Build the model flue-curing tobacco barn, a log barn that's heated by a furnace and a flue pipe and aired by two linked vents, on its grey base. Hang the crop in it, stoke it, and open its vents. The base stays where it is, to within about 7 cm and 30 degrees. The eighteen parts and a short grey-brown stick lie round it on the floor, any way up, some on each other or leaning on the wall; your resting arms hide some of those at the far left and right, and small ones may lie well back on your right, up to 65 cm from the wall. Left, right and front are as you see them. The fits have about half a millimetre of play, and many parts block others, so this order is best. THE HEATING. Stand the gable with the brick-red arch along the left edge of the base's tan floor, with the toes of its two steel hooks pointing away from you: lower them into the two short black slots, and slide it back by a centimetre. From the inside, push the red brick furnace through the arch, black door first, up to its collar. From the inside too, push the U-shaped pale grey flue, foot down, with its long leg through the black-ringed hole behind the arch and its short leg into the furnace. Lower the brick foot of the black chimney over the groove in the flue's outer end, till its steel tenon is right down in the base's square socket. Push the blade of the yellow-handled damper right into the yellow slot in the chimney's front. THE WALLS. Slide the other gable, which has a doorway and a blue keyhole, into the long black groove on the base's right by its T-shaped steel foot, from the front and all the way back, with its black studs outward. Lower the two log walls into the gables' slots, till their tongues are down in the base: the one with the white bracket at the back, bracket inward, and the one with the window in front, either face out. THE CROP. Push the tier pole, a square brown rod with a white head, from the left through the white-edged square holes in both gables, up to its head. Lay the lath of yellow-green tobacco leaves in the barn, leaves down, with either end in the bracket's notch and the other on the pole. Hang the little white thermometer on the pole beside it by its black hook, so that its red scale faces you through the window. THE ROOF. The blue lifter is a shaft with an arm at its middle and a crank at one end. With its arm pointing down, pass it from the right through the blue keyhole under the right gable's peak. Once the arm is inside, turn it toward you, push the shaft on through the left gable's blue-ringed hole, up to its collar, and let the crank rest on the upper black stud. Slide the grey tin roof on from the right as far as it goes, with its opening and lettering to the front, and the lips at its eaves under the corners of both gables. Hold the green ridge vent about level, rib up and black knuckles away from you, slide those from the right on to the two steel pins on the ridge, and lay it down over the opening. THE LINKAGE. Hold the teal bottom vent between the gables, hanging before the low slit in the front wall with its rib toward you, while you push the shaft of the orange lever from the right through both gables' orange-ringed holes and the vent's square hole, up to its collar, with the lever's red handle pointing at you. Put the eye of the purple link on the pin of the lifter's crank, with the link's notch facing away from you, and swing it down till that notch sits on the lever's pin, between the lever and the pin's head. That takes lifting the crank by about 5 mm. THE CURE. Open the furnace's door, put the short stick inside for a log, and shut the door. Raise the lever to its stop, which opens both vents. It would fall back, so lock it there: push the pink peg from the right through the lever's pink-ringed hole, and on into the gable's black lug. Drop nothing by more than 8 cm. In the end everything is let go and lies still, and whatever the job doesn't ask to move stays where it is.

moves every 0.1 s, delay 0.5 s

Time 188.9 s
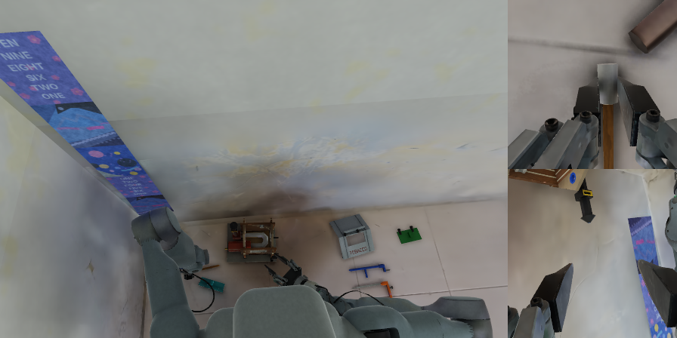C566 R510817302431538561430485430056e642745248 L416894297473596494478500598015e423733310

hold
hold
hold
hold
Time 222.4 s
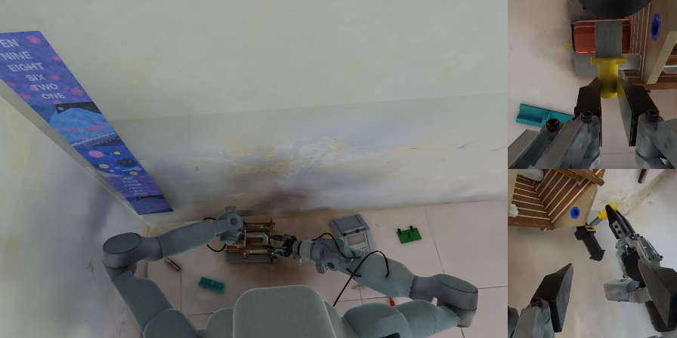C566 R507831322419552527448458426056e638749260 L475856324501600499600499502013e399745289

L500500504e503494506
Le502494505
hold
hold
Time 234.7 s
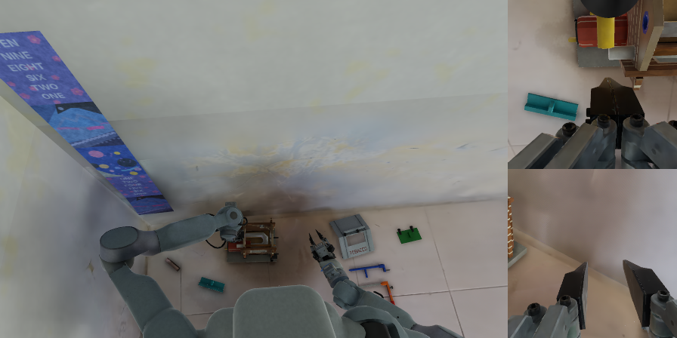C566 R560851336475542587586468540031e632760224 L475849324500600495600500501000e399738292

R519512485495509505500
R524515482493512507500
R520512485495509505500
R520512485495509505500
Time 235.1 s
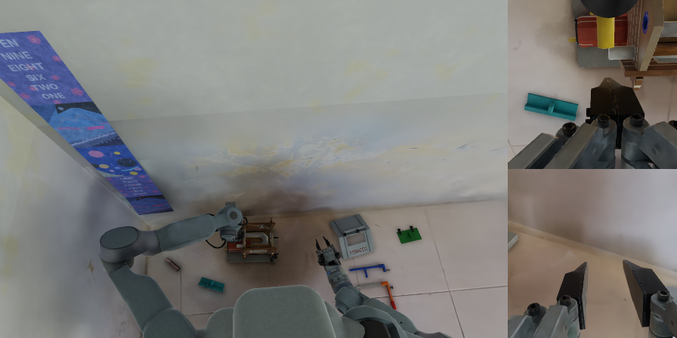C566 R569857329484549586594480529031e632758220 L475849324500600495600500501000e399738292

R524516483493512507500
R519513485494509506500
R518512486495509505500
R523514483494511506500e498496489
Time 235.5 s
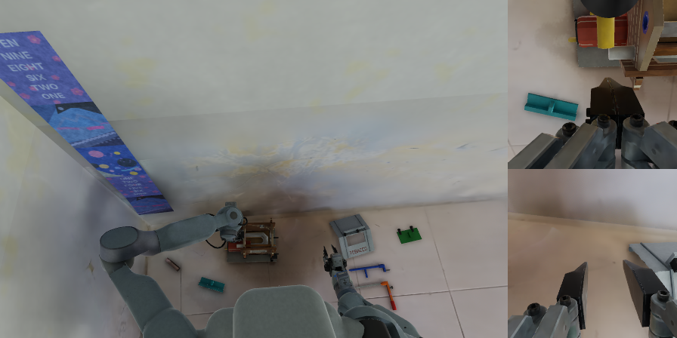C566 R577862323492555583598489517031e632757216 L475849324500600495600500501000e399738292

R519513485495509505500
R520512484495509506500
R523513481494512507500
R520511484495509505500
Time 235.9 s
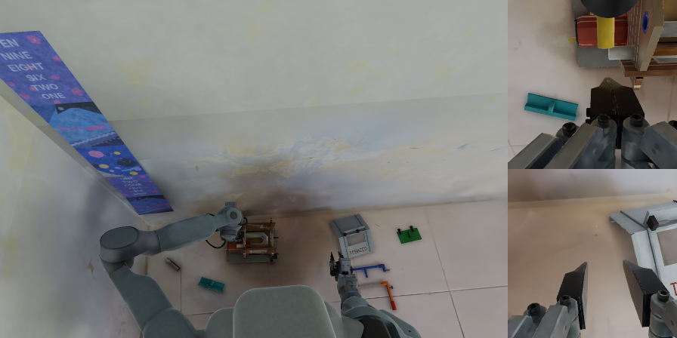C566 R586868316499561579600499502031e632755214 L475849324500600495600500501000e399738292

R518509483496509505500
R522510478495512506500
R518509479495510505500
R517506478496510504500
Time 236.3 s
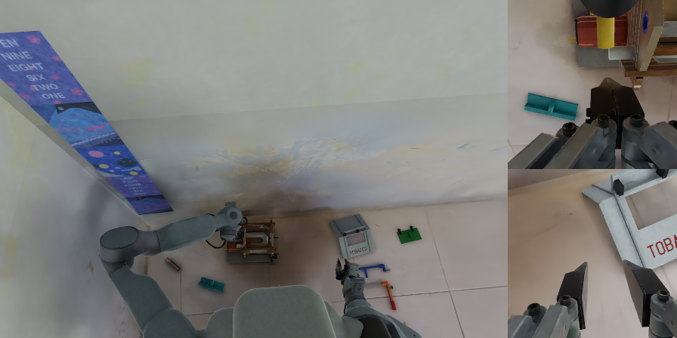C566 R595874309505568573599508485031e632753210 L475849324500600495600500501000e399738292

R519505474496512505500
R515505475497511505500
R514503475497511504500e495493483
R515503471497512505500
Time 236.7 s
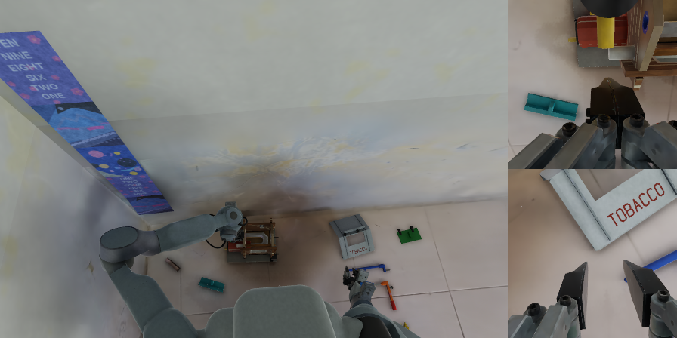C566 R602878301510574567595514471031e632750207 L475849324500600495600500501000e399738292

R514502471497511505500
R515501471497511504500
R516500470498513504500
R514501470498512504500
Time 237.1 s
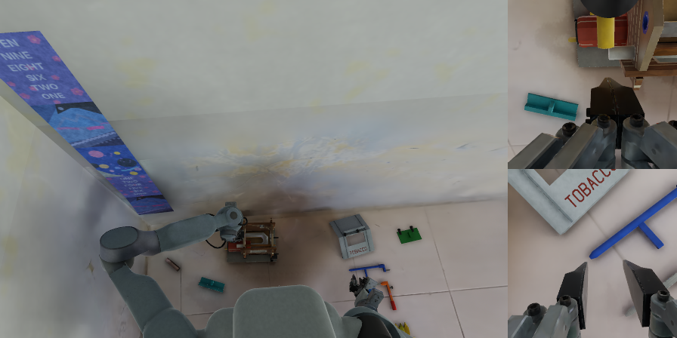C566 R610880291516578561587518454031e632747203 L475849324500600495600500501000e399738292

R514502470497511504500
R516501470497512504500
R516501472498512504500
R516501471497512504500e491491482
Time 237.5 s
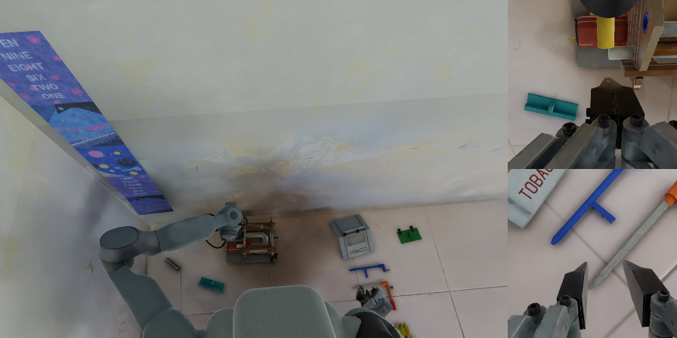C566 R616881279521581554576521439031e630743197 L475849324500600495600500501000e399738292

R518501469497513504500
R517501471498512504500
R517501470497511503500
R518501468497512504500
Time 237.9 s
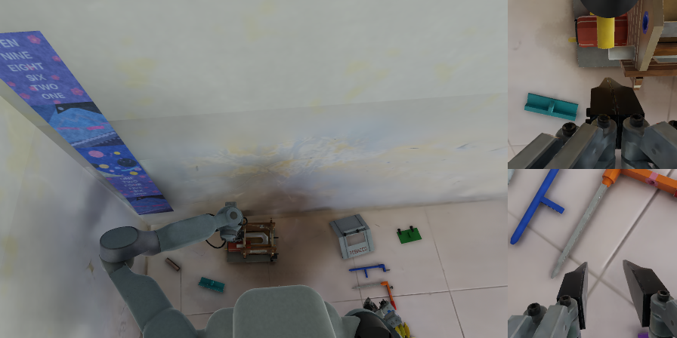C566 R622882266524585547563523426031e628739191 L475849324500600495600500501000e399738292

R516502470497512504500
R518502470497512503500
R517501471497512504500
R517501471497511503500
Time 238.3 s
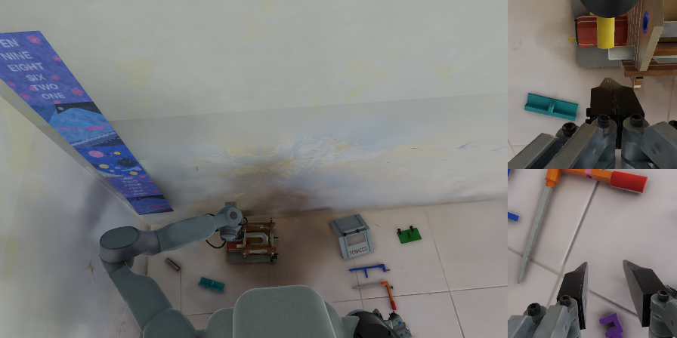C566 R628883254526588539547523415031e625735186 L475849324500600495600500501000e399738292

R511500483499506501500e492497491
R508500487499505501500
R508500486499506502500
R509500486499506502500
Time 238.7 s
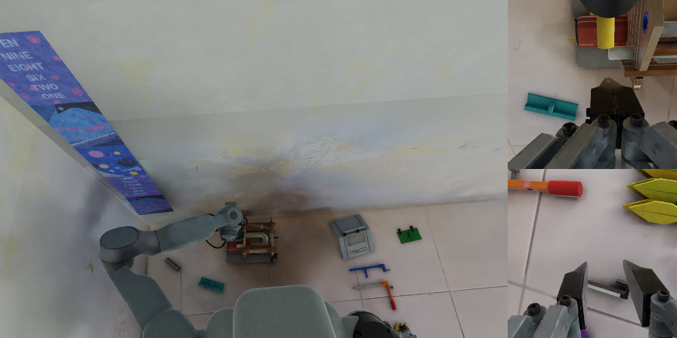C566 R634884242526592530530522407031e623732182 L475849324500600495600500501000e399738292

R507501488499505501500
R506500491499504501500
R505500492499503501500
R505500492499503501500
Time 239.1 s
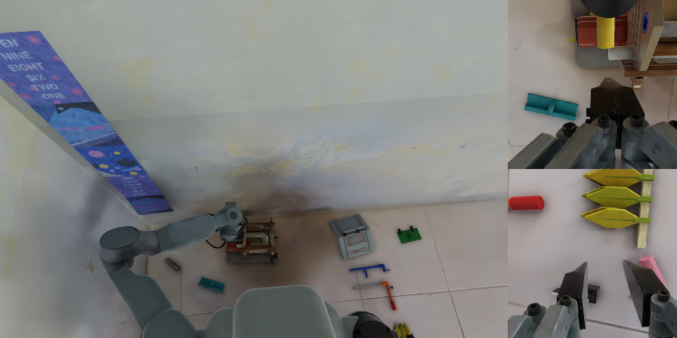C566 R638884235526593525520520404031e621730179 L475849324500600495600500501000e399738292

R504501492
R505500492500503500500
R504500493
R502500497
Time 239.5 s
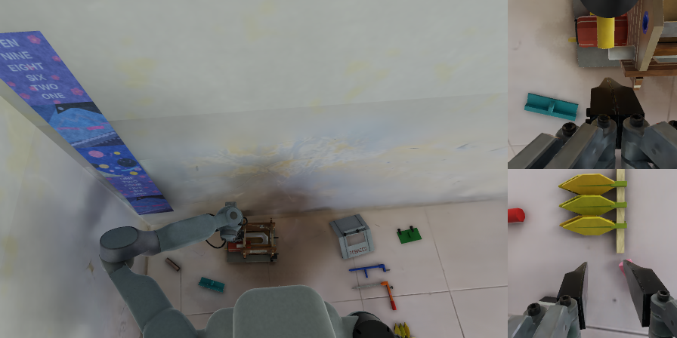C566 R641884231526594523514519403031e620729178 L475849324500600495600500501000e399738292

hold
hold
hold
R501508501
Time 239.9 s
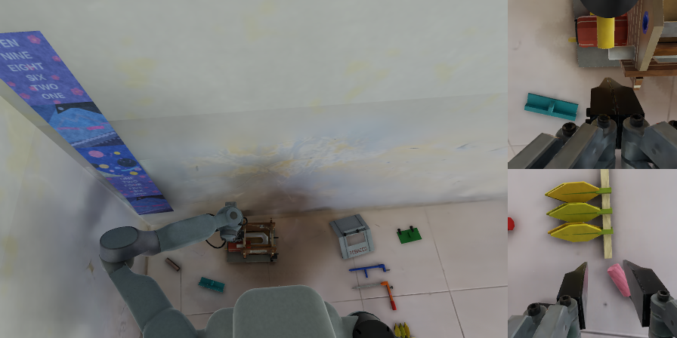C566 R642884229526594521511519402031e619729177 L475849324500600495600500501000e399738292

R501515501
R500513501
R500511501
R501510502
R501509502
R500506501
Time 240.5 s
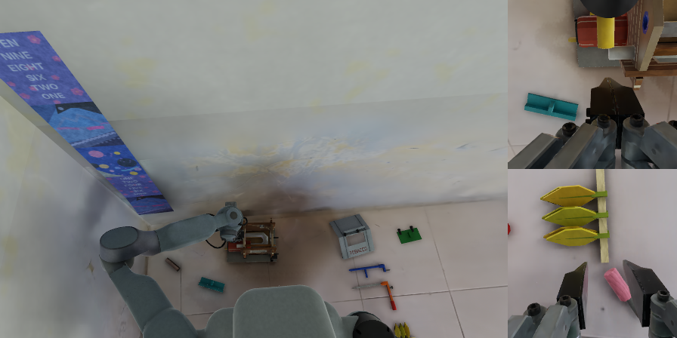C566 R643887229526594521511519402031e619731177 L475849324500600495600500501000e399738292

R499506501
R499507501
R500508501
R501508501
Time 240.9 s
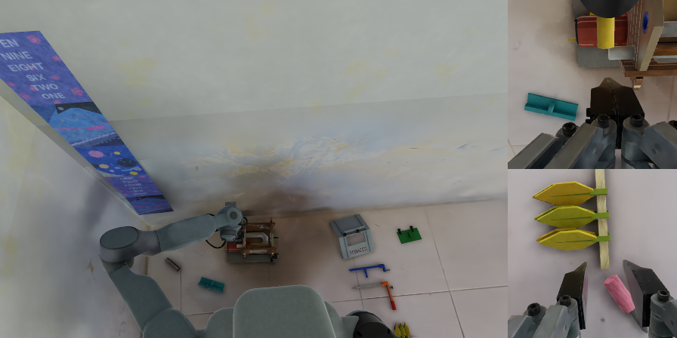C566 R644891229526594521510519402031e618735179 L475849324500600495600500501000e399738292

R500505501500500501470
R499502500500500501470
R499500500500500500480
R499500500500500500494
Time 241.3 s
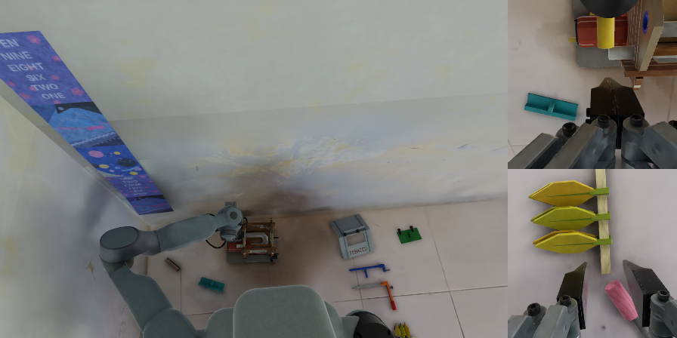C566 R644893230526594521510519402031e618737179 L475849324500600495600500501000e399738292

R499500501500500500493
R499500500500500500493
hold
hold
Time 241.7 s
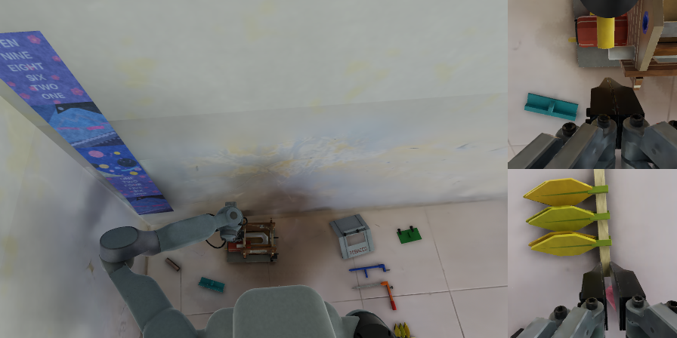C566 R644894230525594521510519402007e618738180 L475849324500600495600500501000e399738292

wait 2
R500490500 L515495498505502497527
R500479500 L529490497510505494527
R502476501 L533490492509506493521
R496478507501494498493 L533490491508505493506
R490479511502489496493 L534489493509505493500
R487481512502489496493 L532489492509506493500
R485488511502488497493 L533489491509506493500e502512496
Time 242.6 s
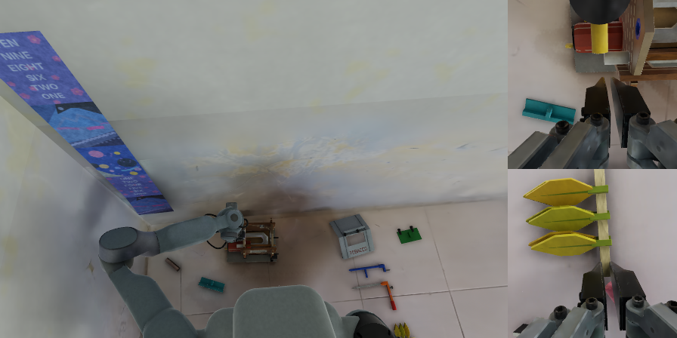C566 R644891230525594521510519402007e619735179 L480847325504600503600496498021e399739292

R484492513502487496493 L534490491509506493500e503514496
R485494512501488496493 L533490491508505493500
R484495512501488497493 L534489492508505493500
R485494513502487496493e502499502 L535489492510506493500
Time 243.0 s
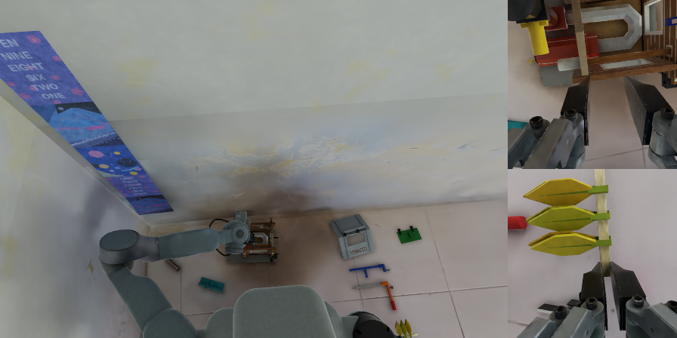C566 R641882233527593526522520405007e621728179 L493842324514598517599488490027e399741291

R485495511502488496493e501500501 L532491490508506494500
R485495510502489496493 L532491489508506494500
R484495512502487496493 L534489492510506493500e509517498
R485495512501488496493 L532492489508505493500e508517497
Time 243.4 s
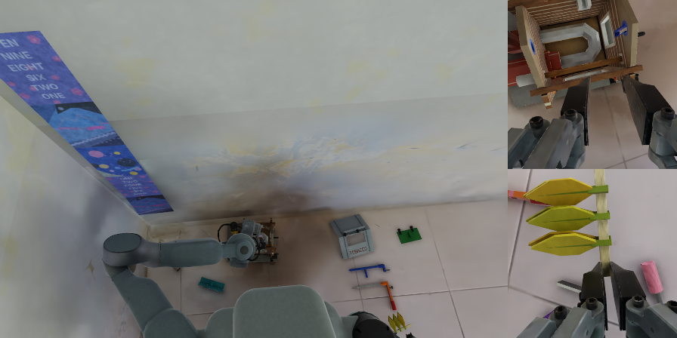C566 R635879239528590533541520411007e623726180 L505837322524593529596481481027e400745290

R484494514502486495493 L518497492503502496500
R480493518503483494493 L506500495
R478493518503483494493 L501501498
R478492519504483494493 L500501498
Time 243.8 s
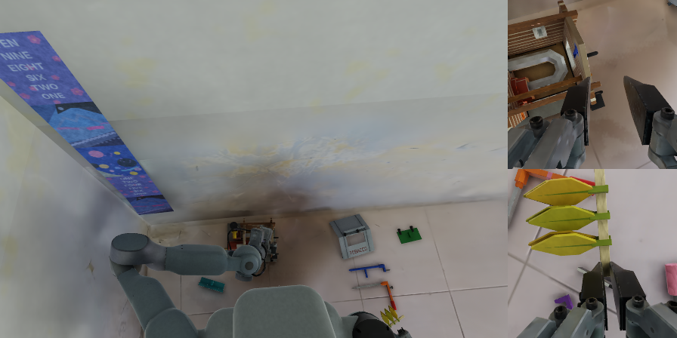C566 R629877244527587541558520421007e624726182 L518832321535584540592476470027e403748291

R479492519505483493493e497506498 L501501498
R479493518505483492493e493507494 L501501498
R480493516505484492493
R480493517506484492493
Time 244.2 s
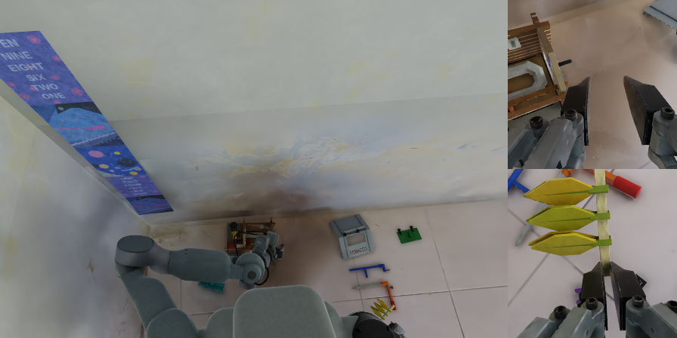C566 R622874251524583550576516437007e626727184 L523831319539582542591474467027e405752290

R481493517507485491493
R482494516508485491493e488512490
R482494516508485491493e485512488
R485494515508486491493
